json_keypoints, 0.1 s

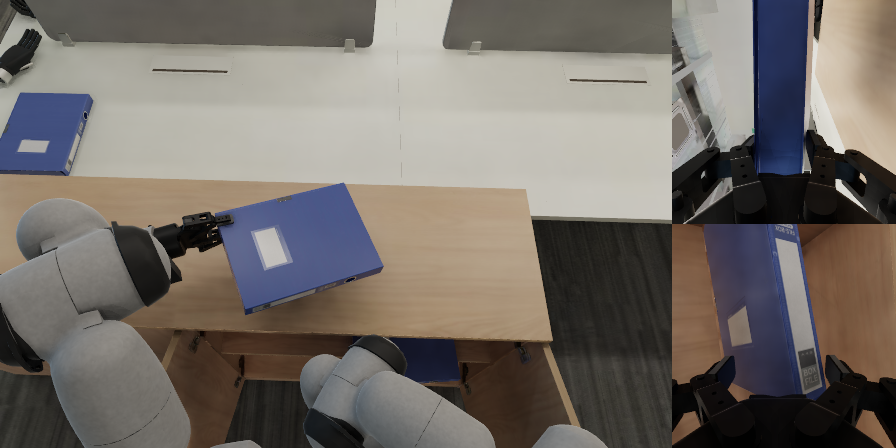R 289 -50 41, 80 -19 -58, -57 11 -82, 85. L 524 298 571, 35 -94 0, 0 0 -100, 40. Camera 51 40 1504, 46 2 -89, 3 -100 0
{"right": {"points": [193.6, -27.7, 110.5, 318.6, -56.1, 84.1, 259.4, -44.5, -1.4]}, "left": {"points": [482.3, 410.2, 571.1, 524.0, 297.7, 541.0, 524.2, 297.7, 600.9]}}

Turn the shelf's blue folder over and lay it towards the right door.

{"right": {"points": [219.3, -33.0, 127.5, 344.7, -60.2, 101.4, 285.8, -48.3, 15.7]}, "left": {"points": [482.4, 410.1, 571.4, 524.1, 297.6, 561.0, 524.2, 297.6, 581.1]}}
